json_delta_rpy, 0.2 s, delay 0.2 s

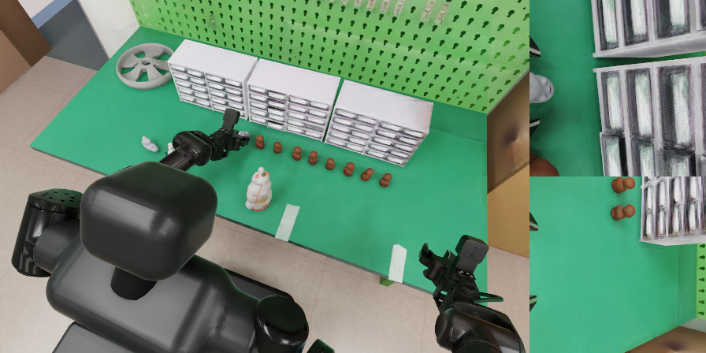R 395 -562 194, 76 2 -64, 3 -100 0, 53. L 660 170 37, 78 -7 -62, -9 -100 0, 50. Camera -16 -218 1040, 46 20 -87, 39 -92 0

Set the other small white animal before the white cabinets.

{"right": {"grip": 0.50}, "left": {"position": {"x": -10.6, "y": 0.5, "z": 14.0}, "grip": 0.48}}
